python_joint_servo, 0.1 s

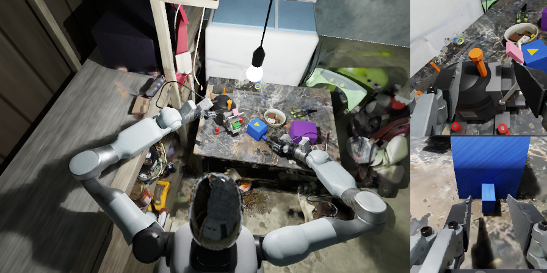R joints 40 18 -99 83 81 11 -33, 599 -309 36, 63 65 -42, 72 -70 0, 35. L joints 127 44 -105 -98 -86 20 7, 635 -16 283, 59 -69 -41, -80 -52 -28, 50. Camera -97 19 1188, 52 2 -85, 3 -100 -1
right.servo_j([0.704, 0.310, -1.726, 1.440, 1.422, 0.184, -0.569])
right.gripper.move(0.035)
left.servo_j([2.211, 0.774, -1.826, -1.705, -1.499, 0.356, 0.118])
left.gripper.move(0.050)

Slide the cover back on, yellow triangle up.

right.servo_j([0.659, 0.385, -1.727, 1.396, 1.454, 0.207, -0.544])
right.gripper.move(0.030)
